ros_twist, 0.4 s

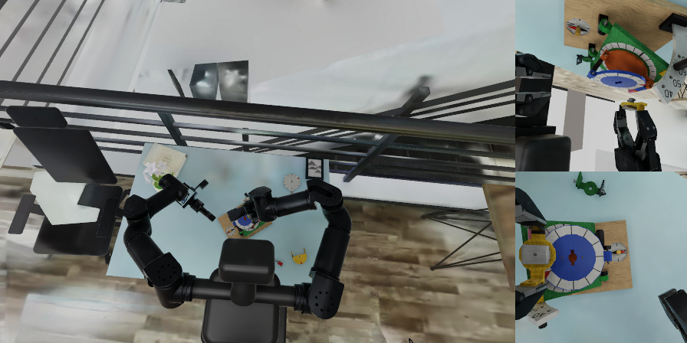R 324 10 205, -4 13 -99, 87 48 3, 70. L 292 206 183, -52 -81 -26, -14 -22 97, 18. Camera 72 -22 1427, 37 1 -93, 8 -100 2

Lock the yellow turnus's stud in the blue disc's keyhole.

right_twist: {linear: {x: -0.023, y: 0.061, z: -0.037}, angular: {x: 0.04, y: 0.00, z: 0.11}}
right_gripper: {position: 0.030}
left_twist: {linear: {x: 0.000, y: 0.000, z: 0.000}, angular: {x: 0.00, y: 0.00, z: 0.00}}
left_gripper: {position: 0.019}
